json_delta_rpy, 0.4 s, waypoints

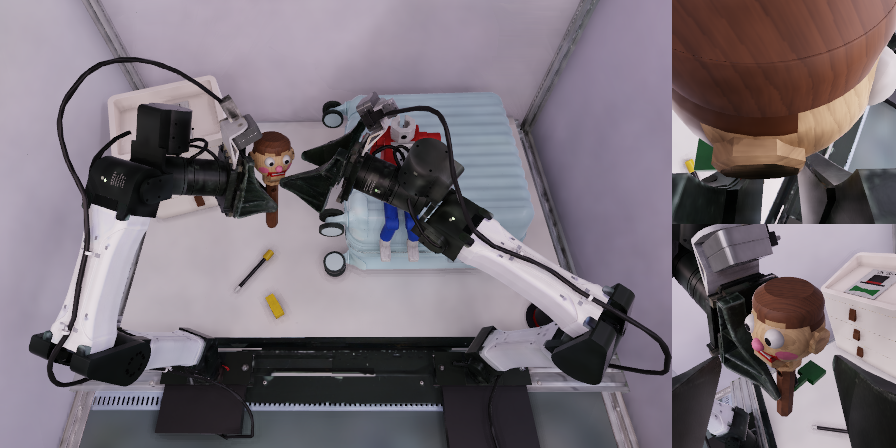R 213 54 472, 37 91 19, 89 -29 -35, 84. L 204 119 395, 29 -82 -49, -85 -45 26, 20. Camera -198 -24 971, 52 4 -85, 1 -100 -4

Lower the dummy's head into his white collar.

{"right": {"position": {"x": 11.9, "y": 18.8, "z": 2.9}, "rotation": {"roll": -0.4, "pitch": 0.5, "yaw": -0.4}, "grip": 1.00}, "left": {"position": {"x": 0.8, "y": 0.2, "z": 0.1}, "rotation": {"roll": 0.1, "pitch": -0.2, "yaw": 0.3}, "grip": 0.00}}
